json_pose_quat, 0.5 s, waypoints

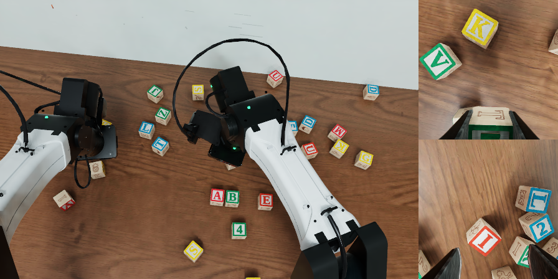R 476 -7 101, 27 15 -95, 94 -24 23, 50. L 449 267 84, 37 7 -93, 19 -98 1, 29. Camera 134 9 777, 46 3 -89, 11 -99 3
{"right": {"position": [0.476, -0.007, 0.101], "rotation": [0.025, 0.771, 0.617, 0.152], "gripper": 0.050}, "left": {"position": [0.449, 0.267, 0.084], "rotation": [0.015, -0.977, -0.092, -0.192], "gripper": 0.029}}

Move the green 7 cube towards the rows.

{"right": {"position": [0.549, 0.000, 0.078], "rotation": [0.015, 0.831, 0.507, 0.227]}, "left": {"position": [0.359, 0.212, 0.081], "rotation": [-0.003, -0.975, -0.029, -0.219], "gripper": 0.019}}
